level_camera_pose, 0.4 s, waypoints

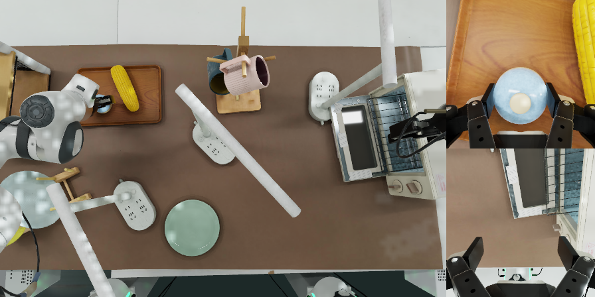R 433 560 81, 0 99 -15, 100 0 -1, 88. L -428 838 251, -8 94 34, 97 0 24, 64. Camera 864, 0 99 11, 100 0 0
R608640270500599485600500499088 L393710313492594534597500524064

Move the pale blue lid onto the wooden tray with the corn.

L393709313492594533597500524088
